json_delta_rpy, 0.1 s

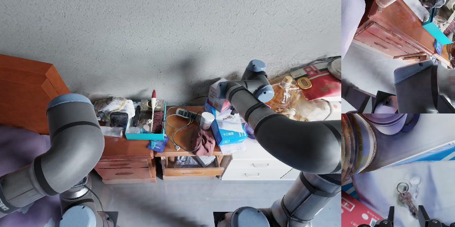R 569 -381 522, 1 9 -100, -98 19 0, 35. L 81 508 640, 43 -49 -76, 25 -74 62, 88. Camera -98 -43 1299, 64 2 -77, 1 -100 -2

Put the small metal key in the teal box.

{"right": {"position": {"x": 0.0, "y": 0.0, "z": -5.3}}}
